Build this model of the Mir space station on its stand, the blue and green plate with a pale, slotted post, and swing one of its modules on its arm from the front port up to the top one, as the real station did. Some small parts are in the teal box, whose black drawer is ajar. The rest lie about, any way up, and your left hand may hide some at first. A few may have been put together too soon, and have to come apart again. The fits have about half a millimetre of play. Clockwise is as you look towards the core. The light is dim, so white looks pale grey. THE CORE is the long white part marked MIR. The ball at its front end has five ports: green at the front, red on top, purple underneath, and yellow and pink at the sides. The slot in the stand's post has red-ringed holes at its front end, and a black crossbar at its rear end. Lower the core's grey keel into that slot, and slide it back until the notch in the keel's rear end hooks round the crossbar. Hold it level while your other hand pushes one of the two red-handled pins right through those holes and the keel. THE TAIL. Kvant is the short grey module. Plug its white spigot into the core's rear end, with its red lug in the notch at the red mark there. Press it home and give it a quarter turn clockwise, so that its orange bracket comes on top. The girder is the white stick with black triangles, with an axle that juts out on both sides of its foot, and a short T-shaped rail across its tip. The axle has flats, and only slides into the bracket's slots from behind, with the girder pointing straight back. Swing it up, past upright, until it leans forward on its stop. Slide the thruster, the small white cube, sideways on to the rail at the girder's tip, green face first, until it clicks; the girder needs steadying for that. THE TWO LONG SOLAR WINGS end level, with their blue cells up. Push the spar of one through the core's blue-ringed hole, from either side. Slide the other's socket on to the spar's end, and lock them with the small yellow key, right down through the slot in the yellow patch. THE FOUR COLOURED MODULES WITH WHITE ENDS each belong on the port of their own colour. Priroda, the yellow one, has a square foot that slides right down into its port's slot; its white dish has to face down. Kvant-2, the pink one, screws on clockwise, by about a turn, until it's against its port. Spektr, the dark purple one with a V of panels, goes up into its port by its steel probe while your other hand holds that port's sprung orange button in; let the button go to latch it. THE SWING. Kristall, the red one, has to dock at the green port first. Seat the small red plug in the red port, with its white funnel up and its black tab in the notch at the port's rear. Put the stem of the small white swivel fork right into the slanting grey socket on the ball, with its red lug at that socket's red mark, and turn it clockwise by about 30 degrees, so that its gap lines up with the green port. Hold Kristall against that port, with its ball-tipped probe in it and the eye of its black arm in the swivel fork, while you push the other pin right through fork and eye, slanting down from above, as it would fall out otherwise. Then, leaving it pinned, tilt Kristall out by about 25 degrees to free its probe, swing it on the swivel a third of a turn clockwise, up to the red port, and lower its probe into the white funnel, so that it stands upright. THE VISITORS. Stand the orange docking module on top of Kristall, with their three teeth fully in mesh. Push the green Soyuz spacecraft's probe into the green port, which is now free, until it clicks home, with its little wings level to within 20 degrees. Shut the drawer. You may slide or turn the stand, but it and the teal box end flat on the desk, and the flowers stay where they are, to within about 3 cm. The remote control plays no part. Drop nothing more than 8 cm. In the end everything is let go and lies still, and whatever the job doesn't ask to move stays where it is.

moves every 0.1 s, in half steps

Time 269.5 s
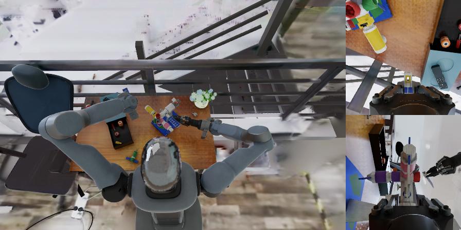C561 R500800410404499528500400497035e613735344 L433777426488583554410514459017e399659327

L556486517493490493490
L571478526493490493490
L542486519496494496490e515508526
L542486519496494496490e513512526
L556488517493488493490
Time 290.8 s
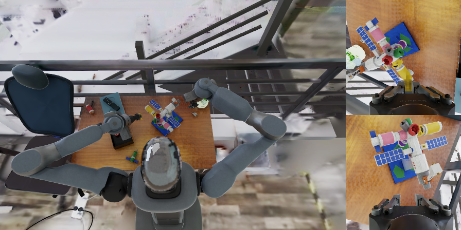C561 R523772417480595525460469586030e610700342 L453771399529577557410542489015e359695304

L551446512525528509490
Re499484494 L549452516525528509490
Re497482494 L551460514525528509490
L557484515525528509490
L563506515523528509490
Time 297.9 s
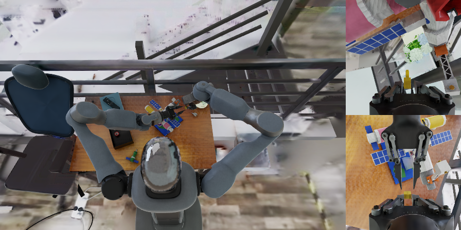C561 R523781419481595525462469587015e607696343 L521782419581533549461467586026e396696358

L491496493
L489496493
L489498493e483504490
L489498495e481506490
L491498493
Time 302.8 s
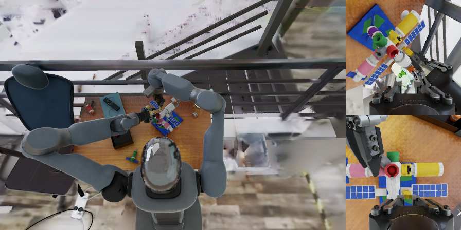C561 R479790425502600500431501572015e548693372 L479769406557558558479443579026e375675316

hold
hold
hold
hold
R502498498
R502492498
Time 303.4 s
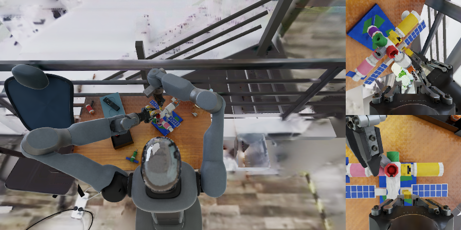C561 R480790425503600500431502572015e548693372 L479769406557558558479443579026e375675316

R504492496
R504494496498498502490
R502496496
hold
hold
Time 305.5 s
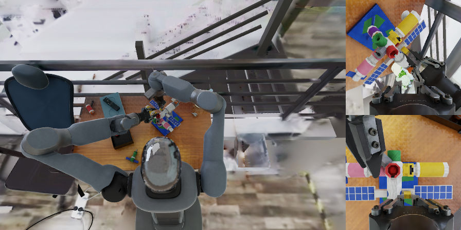C561 R480794424503600500430502572015e549694372 L479769406557558558479443579026e375675316

R500506500
R500506498
R500506498
R500506498
R500506498
R500504498
R500500500
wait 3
R500500500500500500514
R500500500500500500512
R500500500500500500510
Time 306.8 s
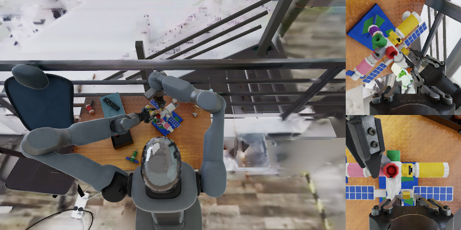C561 R480794424503600500430502572024e549694372 L479769406557558558479443579026e375675316

hold
hold
hold
hold
R500480500 L474516497494494503525
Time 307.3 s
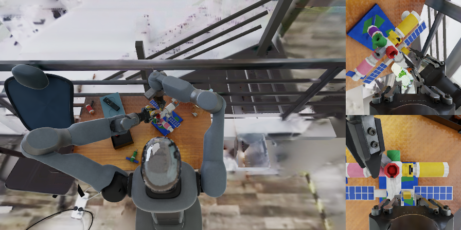C561 R480794424503600500430502572026e549694372 L479769406557558558479443579026e375675316

R500462500 L448532494485490508525
R498452502502502502500 L436540493481488510518
R500470504 L462520500489494507505
R506466503499506506514 L462520500489494507500
R510454499499508510514 L446532496485490508500
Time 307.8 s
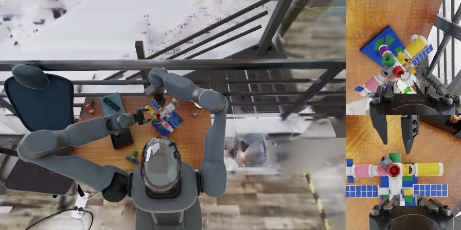C561 R481785424500600500432500574033e551690370 L466778405548570553476453585051e374674313

R515440506501510512510 L434540496483488510500
R508464501501506508500 L462522498489492507500
R510460499501508510500 L462520500489492507500
R512442497500514514500 L450530494485492510500
R520424504502518518500 L436536497483488510500
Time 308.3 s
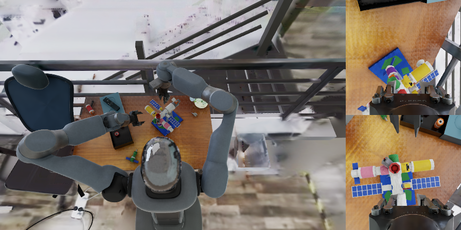C561 R484774424491600501439494579039e560686367 L455785403539579547473461588051e375673312

R510452501501510512500 L458522499489492507500
R520460500501510512500 L456524499489492507500
R530456498500514516500 L446534494485490510500
R542442505502518520500 L434540494480488512500
R520466500501508512500e533480474 L460524497489494507500
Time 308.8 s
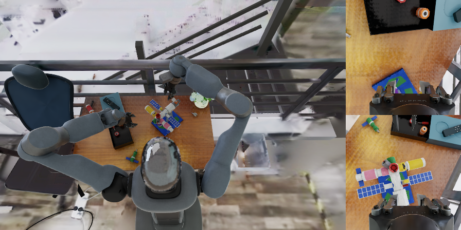C561 R491760424476597503451486586039e576684361 L441793402529588538468472590051e377671314

R534488500501508510500e541488473 L460524499489492507500
R559498499500514514500 L449534492485490510500
R578498503500518518500 L434540494482490512500
R547500497501510510500 L458526497489494507500
R543500497501508510500 L456524497489492507500
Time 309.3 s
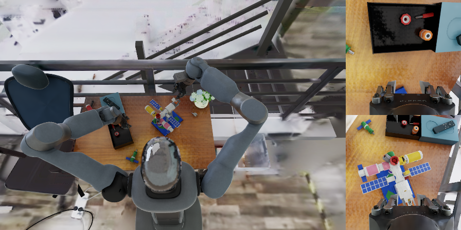C561 R503759425466594506462481590039e591685353 L430801400520593529464480591051e380670318

R557498499500512516500 L447532492483490510500
R576498503500518518500 L436540495480488512500
R547502497499510512500 L458524499489492507500
R543500497499510512500 L456526497489492507500
R557498499500512516500 L447532492485490508500
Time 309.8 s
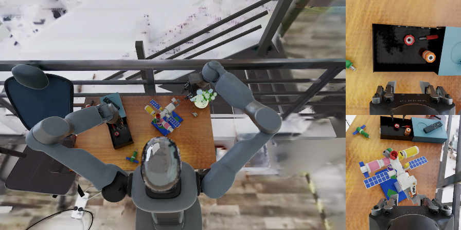C561 R516759424456589509473477594039e603690345 L420807399513597519459488590051e382671323

R574500503500516518500 L436538493480488512500
R546502499501510510500 L458524497487494509500
R546502499501510510500 L458526499489494507500
R559500499500514516500 L446534494485490508500
R576500503500518518500 L434540492482488512500
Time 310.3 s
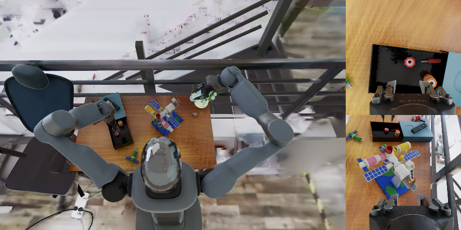C561 R531758425446583515488474596039e615698334 L407816397505600506452497588051e386673332

R546502499499510512500 L458524499489494509500
R544504501501510512500e528540469 L476532501493496505500
R558508501500516516500e535550456 L484548500
R572514500498518520500 L486556498496498502500e513528540
R540536501500516520500 L494532499e515512526
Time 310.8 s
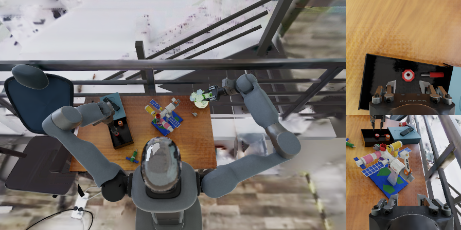C561 R547760425437574523505474596039e624709323 L400827396501600499449502586051e388679340

R522560505500518518500 L492510501
R511578495498516518500 L496500502
R505548495499510510500
R505548495499510510500
R502556500500512516500
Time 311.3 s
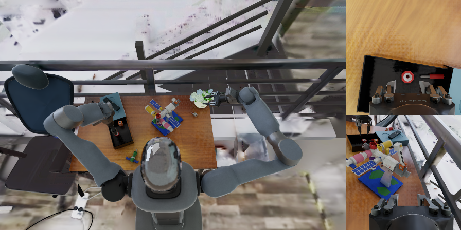C561 R549772426431566531518474595039e627715316 L400827396500600498449501586051e389679342

R513580495498516518500
R508552497499510510500e506528485
R505552495499510510500e505528489
R504558500500514516500
R511580495496516518500
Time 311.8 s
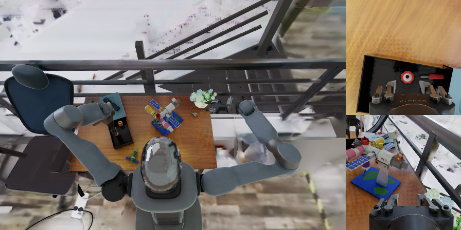C561 R551789426427555540534479592039e629722313 L399827396500600498449501586051e389679342

R508552497497510510500
R510552499499510510500
R509558505502514516500
R513584495496516516500
R508556497497512510500
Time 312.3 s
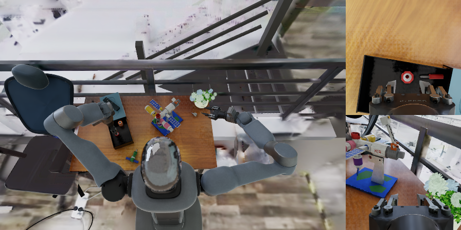C561 R552803426425546547545484588039e629725314 L399827396500600499449501586051e389679342

R508552499499510510500e497524506
R510560503500514514500e497532512
R514582498496516516500
R510556497497510510500
R510554499499512510500
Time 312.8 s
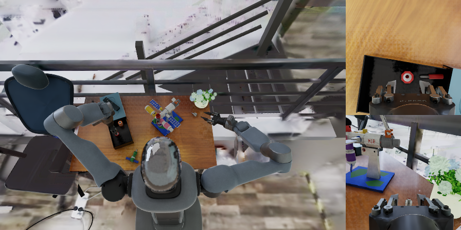C561 R554817426425537555556491582039e627732318 L399827396500600499449501586051e389679342

R511558505500516514500 Le507496505
R511572495496512514500 Le509496505
R512556499499510510500e491544509
R501540508500508504500e491540505
R492528513500506502500
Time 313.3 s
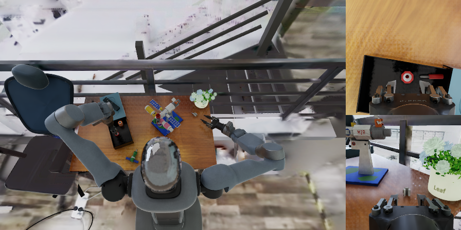C561 R554830427428531562564497577039e625741322 L399827396500600499449501586051e390678342

R486516515
R492514513500502502500
R496510514
R497510510
R497508508500502502500e499520494
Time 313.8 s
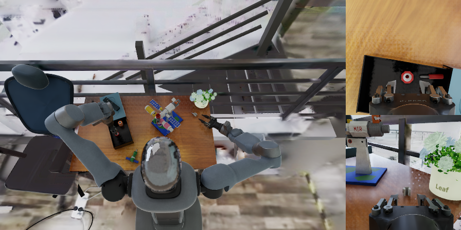C561 R552832430428530562565497576039e623743325 L399827396500600499449501586051e390678342

R497508508e499522490
R495510505
R495508505
R500504504
R504502502
